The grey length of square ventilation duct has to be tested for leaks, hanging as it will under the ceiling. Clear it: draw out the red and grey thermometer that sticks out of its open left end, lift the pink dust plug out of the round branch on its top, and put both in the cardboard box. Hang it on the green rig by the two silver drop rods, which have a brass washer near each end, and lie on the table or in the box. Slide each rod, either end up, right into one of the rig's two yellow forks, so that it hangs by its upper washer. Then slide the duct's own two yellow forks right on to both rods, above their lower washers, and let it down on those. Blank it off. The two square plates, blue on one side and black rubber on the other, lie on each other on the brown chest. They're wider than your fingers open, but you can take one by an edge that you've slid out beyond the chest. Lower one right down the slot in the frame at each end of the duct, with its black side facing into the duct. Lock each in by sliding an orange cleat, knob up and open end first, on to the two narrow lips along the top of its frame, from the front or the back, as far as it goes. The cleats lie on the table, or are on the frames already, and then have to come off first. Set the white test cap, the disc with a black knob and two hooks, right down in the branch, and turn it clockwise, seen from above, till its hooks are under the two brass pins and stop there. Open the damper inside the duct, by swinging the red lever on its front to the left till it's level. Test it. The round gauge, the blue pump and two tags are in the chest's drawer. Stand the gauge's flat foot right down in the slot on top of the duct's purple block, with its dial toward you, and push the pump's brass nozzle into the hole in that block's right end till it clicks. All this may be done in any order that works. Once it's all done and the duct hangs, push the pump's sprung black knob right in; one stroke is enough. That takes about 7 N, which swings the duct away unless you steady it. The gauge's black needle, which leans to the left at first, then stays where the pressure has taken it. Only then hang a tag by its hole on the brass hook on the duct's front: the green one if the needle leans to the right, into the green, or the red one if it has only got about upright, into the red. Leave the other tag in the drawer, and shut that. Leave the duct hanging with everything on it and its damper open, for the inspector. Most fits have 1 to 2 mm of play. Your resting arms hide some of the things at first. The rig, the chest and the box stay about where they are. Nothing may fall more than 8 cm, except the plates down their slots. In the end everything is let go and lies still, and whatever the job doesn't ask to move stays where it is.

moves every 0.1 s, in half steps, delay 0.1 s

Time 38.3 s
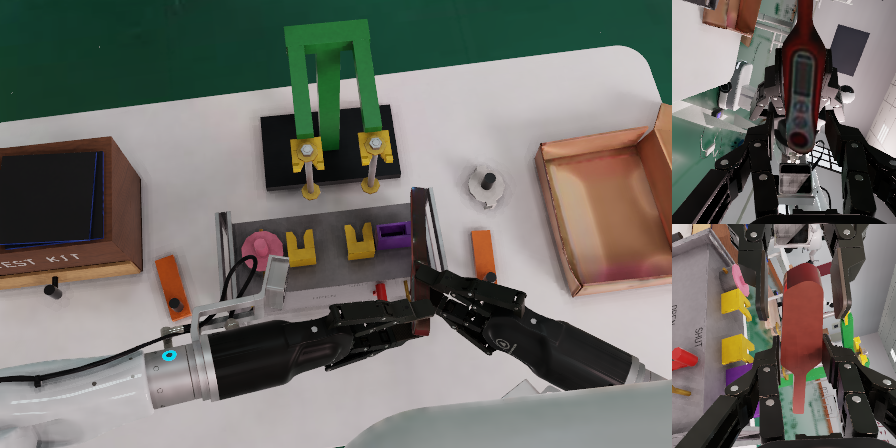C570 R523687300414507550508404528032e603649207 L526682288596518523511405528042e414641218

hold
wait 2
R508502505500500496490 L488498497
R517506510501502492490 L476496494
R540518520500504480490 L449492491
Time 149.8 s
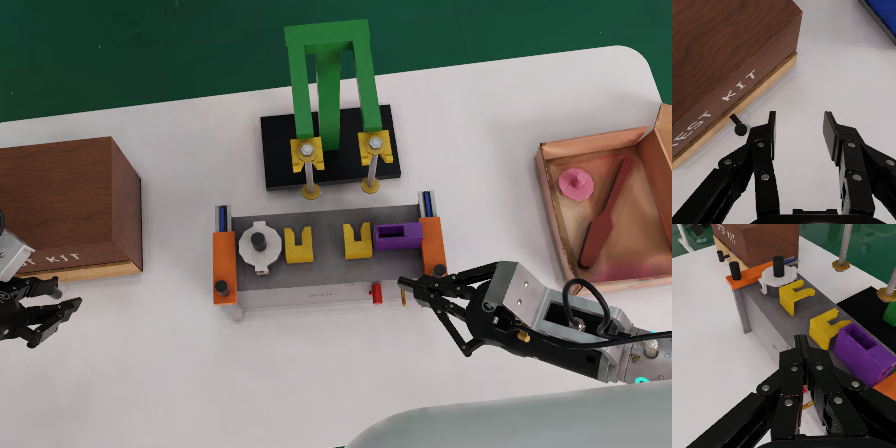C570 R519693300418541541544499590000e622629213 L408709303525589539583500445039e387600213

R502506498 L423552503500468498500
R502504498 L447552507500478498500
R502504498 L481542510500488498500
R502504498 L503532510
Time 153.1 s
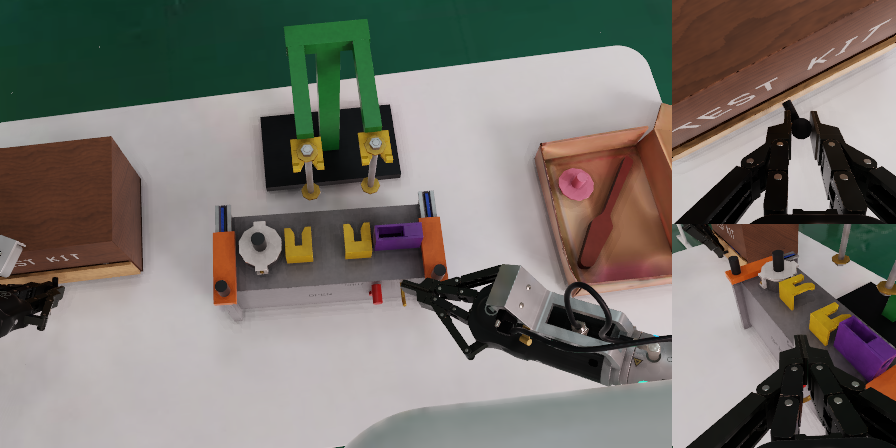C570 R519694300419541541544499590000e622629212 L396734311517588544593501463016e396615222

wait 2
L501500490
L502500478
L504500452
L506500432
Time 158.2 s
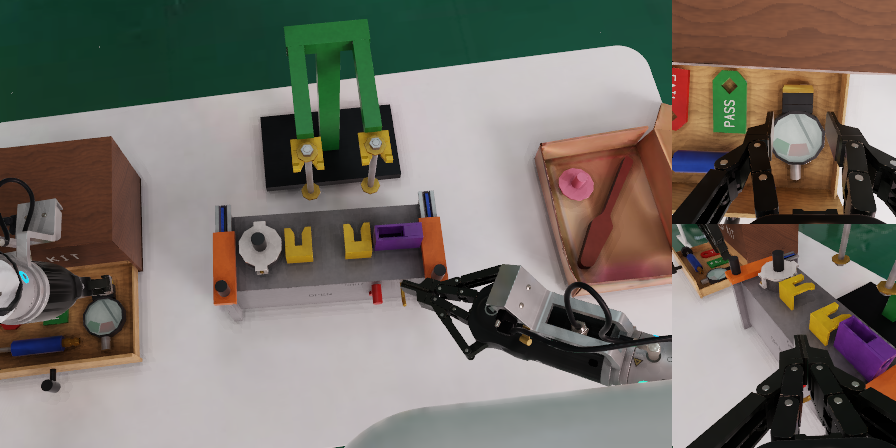C570 R519694300419541541544499590000e622629212 L412728310495597525599501515043e404606237

L502532504
L503540506500502500500
L505542509
L503542506
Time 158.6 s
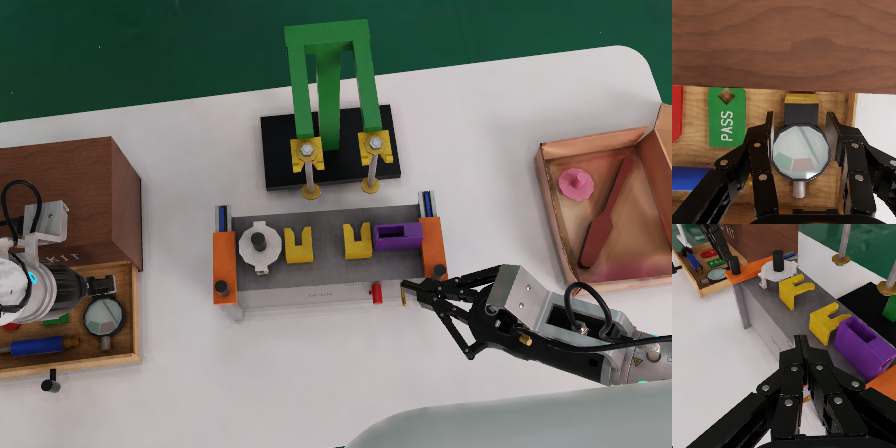C570 R519694300419541541544499590000e622629212 L411735312495597525599501514043e408610238

L503536506
L506530505
L506518503
L506512501
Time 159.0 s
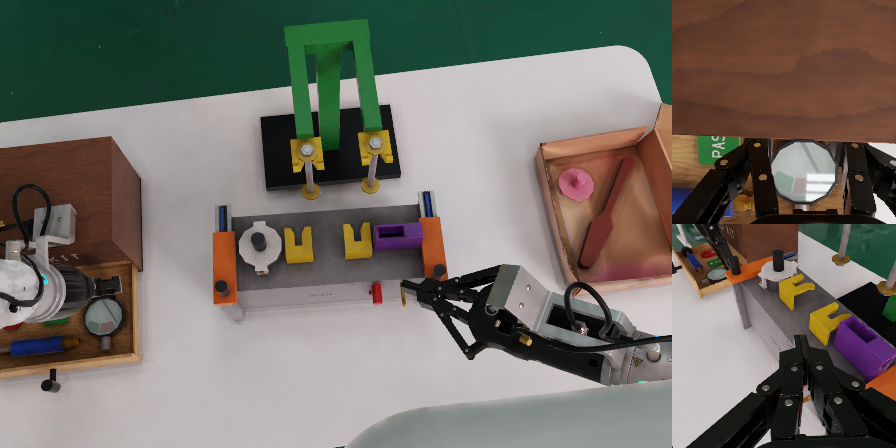C570 R519694300419541541544499590000e622629212 L411740313495597525599501514043e411613239

L502506500
L502502500
L502500500500500500460
L504500500500500500460
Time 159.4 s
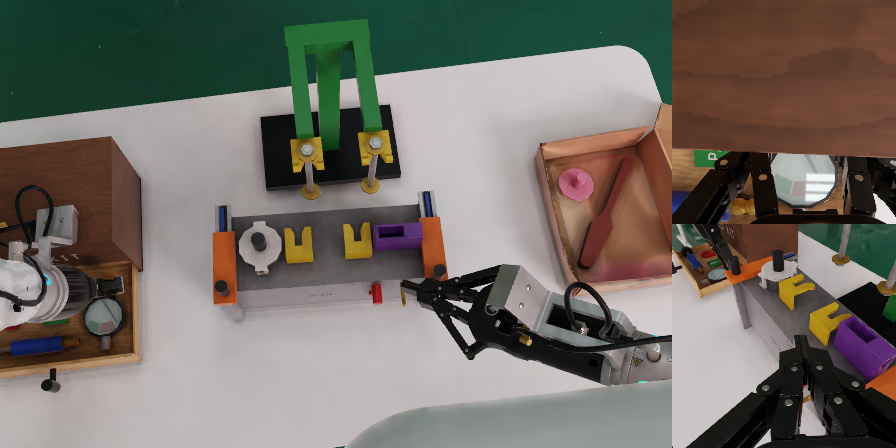C570 R519694300419541541544499590000e622629212 L411741313495597525599501514032e412614240

L502502498500500500468
L500502498500500500469
L500502498500500500469
hold
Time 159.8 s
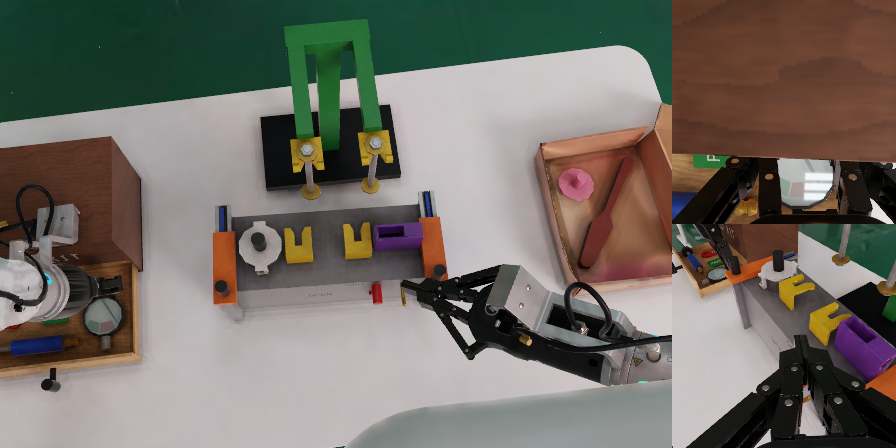C570 R519694300419541541544499590000e622630211 L411741313495597526599501514032e411613240

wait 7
R498496500501502506500 L500490498
R494494497505502512500 L500476498
R482488482510512527532 L498440502
R469480469513520539532 L493412509
R455482444510530547525 L495400508504498496490
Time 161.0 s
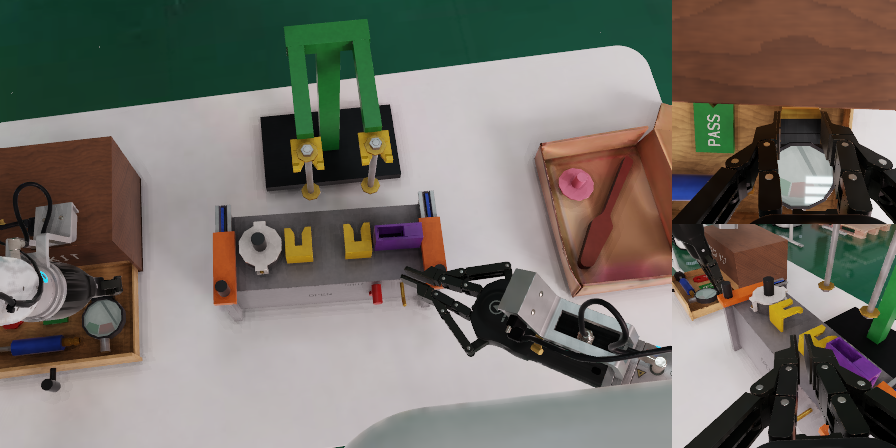C570 R519689301417527549550495587016e617637204 L413734312496597524599501514032e408610238

R446472435511536553508 L500402500507496491490
R438466432511534555500 L517416486512488473490
R439462442513532555500 L532426477520480458490
R445456469514524547500 L534440481521474448490
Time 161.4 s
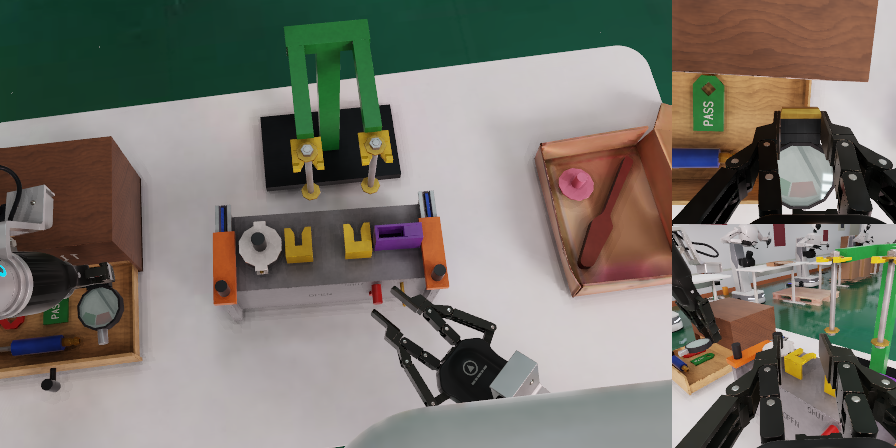C570 R509681290429489570570504571031e593655182 L421714311513593533596480518032e397603227

R447458487513518539500 L533450491519470443490
R463464511510510523500 L540456502517466441490
R472472520505504514500 L546462500515468441490
R489482515504502504500 L551472495513468441490
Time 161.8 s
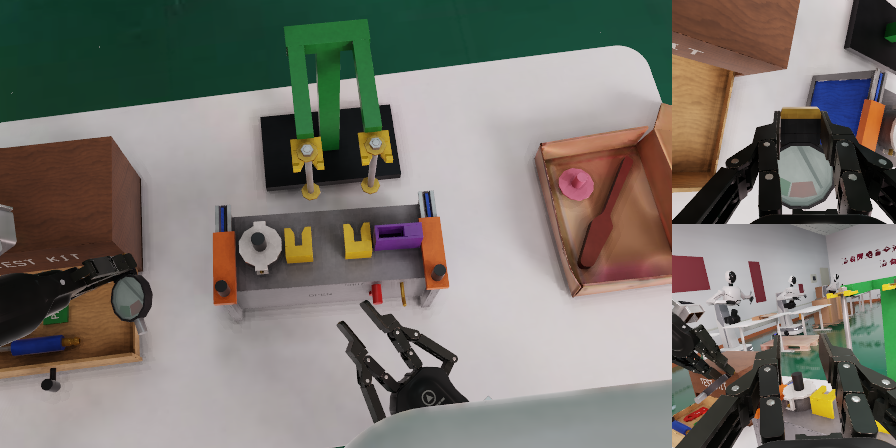C570 R502676289438473574574513566031e575662183 L433702312542575551574439529032e387607208

R495490506e511500509 L555478491511466441490
R500496502e517498508 L562486483507470440490
R502504500 L570490480505472440490
R504500504 L582496481503472440490
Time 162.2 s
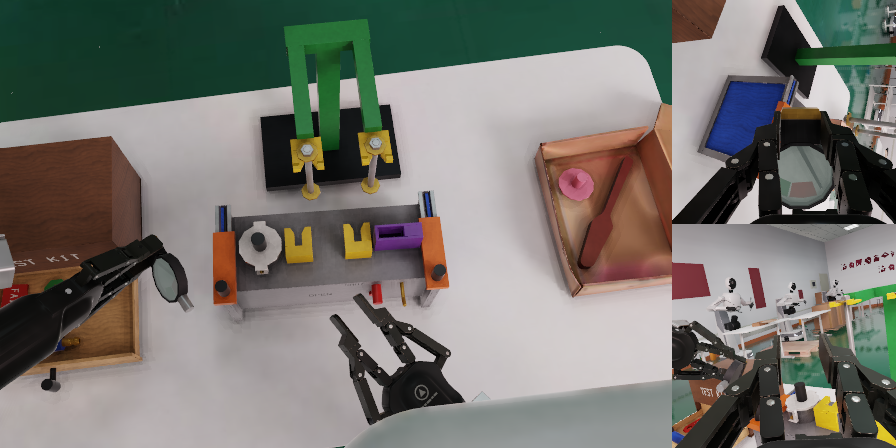C570 R501675290439472574574513566031e575662184 L446693314555546569535412531032e389619194

L594498480503476440490
L604494481503478440490
L608488486505476440490
L610482486503478444490e608610441
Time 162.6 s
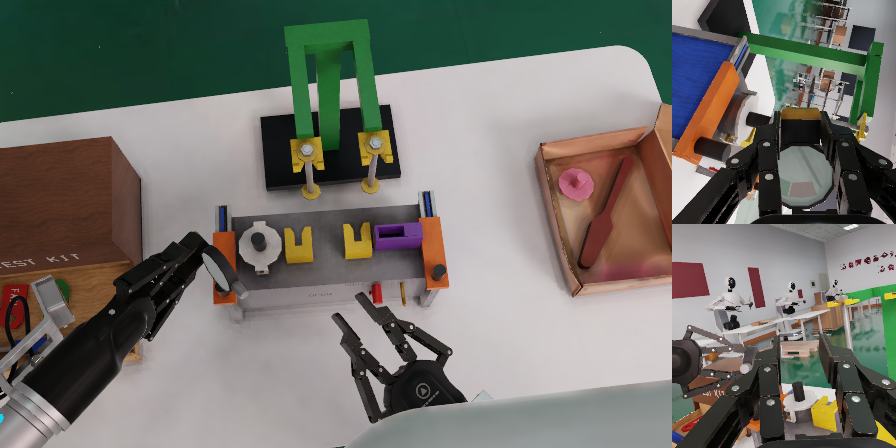C570 R501675290439472574574513566031e575662185 L461689314556523580498404528032e399636185

Re515498509 L608478488501480446490
Re515498511 L589476492502482458490
R504502500 L573478495501486466490
L546480498500490478490
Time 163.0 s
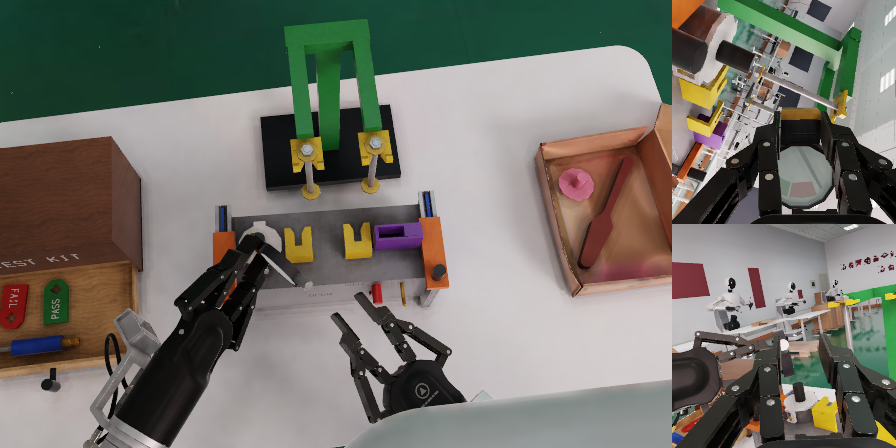C570 R501675290439472574574513566031e577662185 L481685312548503588462410524032e419653174

L530484499499494486490
L512490501501496494490
L504496500
L500496502
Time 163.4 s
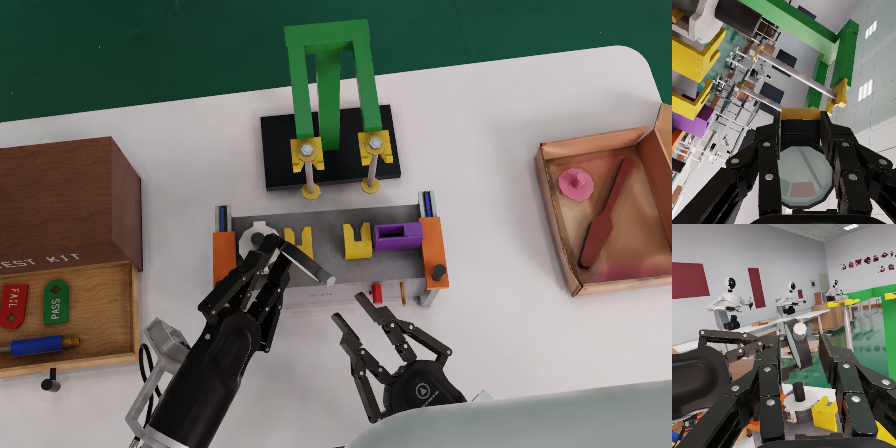C570 R501675290439472574574513566031e577662185 L484684311545501589457413523032e426656172

L500496502
L500496502
L500494502
L500496502
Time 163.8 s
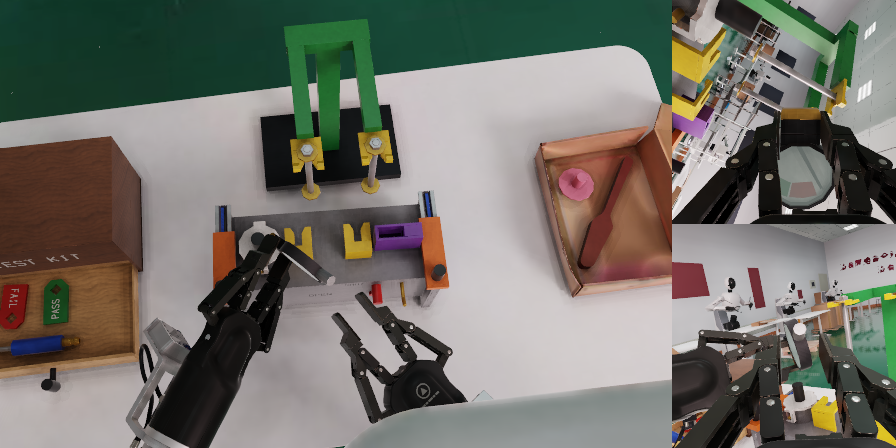C570 R501675290439472574574513566031e577662186 L484684311545501589457413523032e426656172

hold
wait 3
R491498511500500502500
R484494523500500504500
R475486532
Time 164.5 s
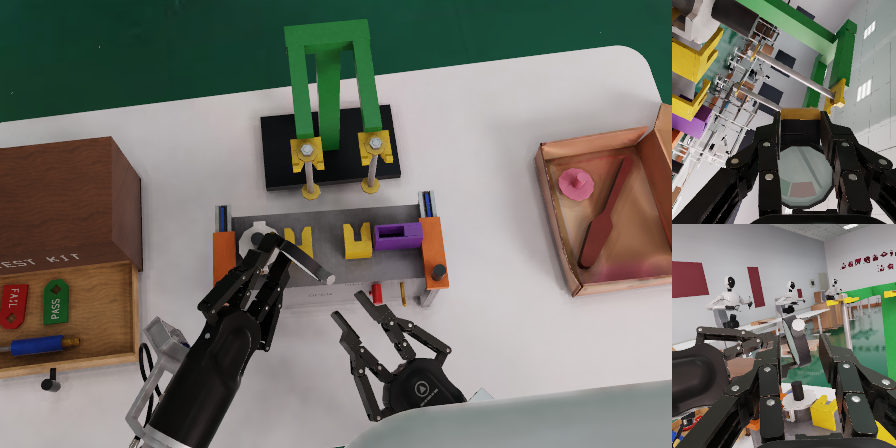C570 R500675292439472574574513566031e576662188 L484683312545500589457413522032e426656172

R471484536502498504500
R475486530e489502533
R478486524
R489492513
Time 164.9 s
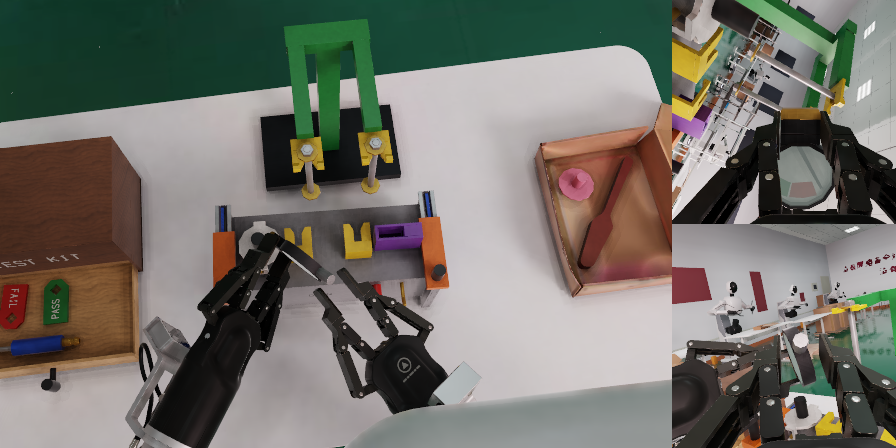C570 R496673298439471573573514567031e574662192 L484683312545500589457413522032e426656172

R496496504
R498498500500500500469
R498500500500500500469
R498500500500500500480
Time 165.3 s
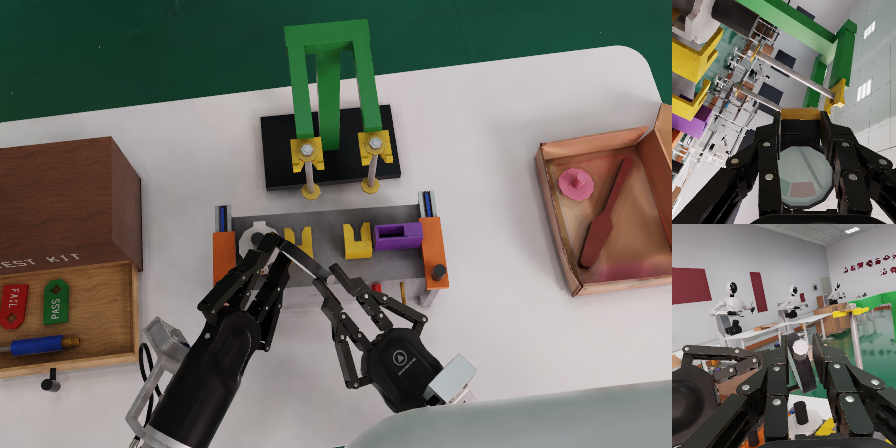C570 R495672298439471573573514567017e574662193 L484683312545500589457413522032e426656172

R498502500500500500488
R498500500500500500488
R498500500500500500488
hold
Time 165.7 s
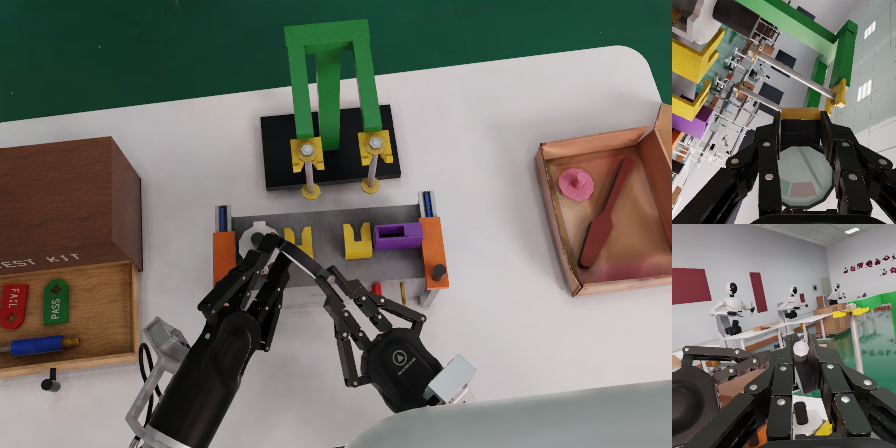C570 R495672298439470573573514567013e573662193 L484683312545500589457413522032e426656172

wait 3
L502498500500502500520
L502498500500502500520
L500498500500500500517
L498504498500500500505
L498506498
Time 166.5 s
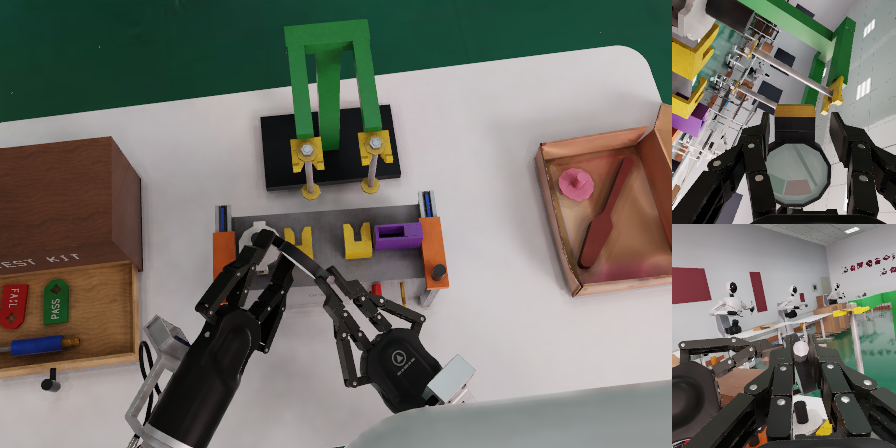C570 R495673298439471573573514567013e573662193 L484682312546500589456413522050e426656172

hold
hold
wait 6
R506500505496498496490 L497500492
R509500511495494491490 L492500481
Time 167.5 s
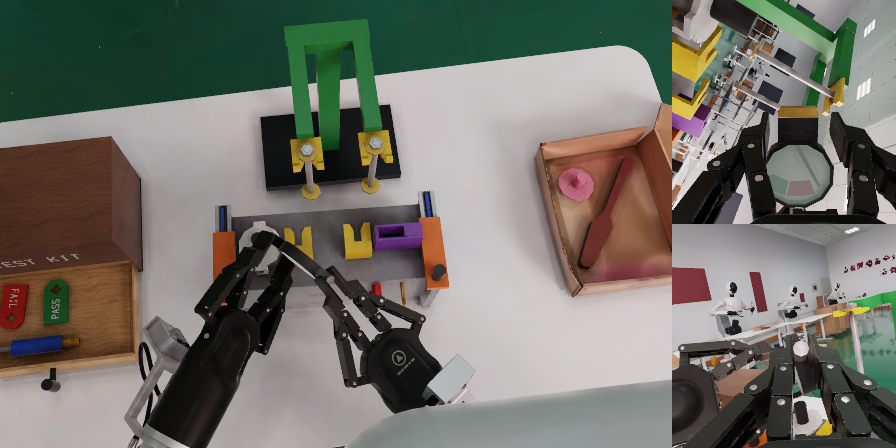C570 R494672299438471573573514567013e578661193 L484683311546500589456413522050e425656171

R524506520490486477490 L479502462
R533512531485478467490 L472502449
R552510545486468457490 L483514444498504500500
R561514556487460447490 L495524443500510500500
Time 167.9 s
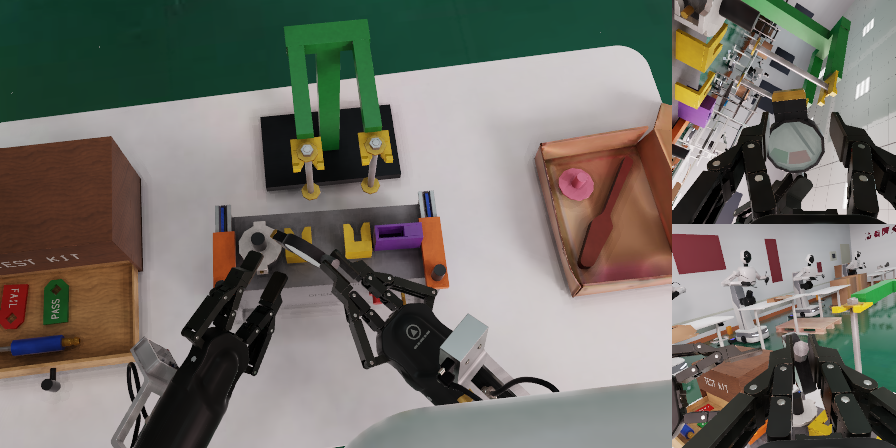C570 R497673302423491563562513577013e597651199 L481683303547499588456413522050e423653166

R572494569491464441490 L508534434496514502500
R575478577495468441490 L519538427491518505500
R566466572497472444490 L520534434489516507500
R558454573497476445490 L515530447489514507500
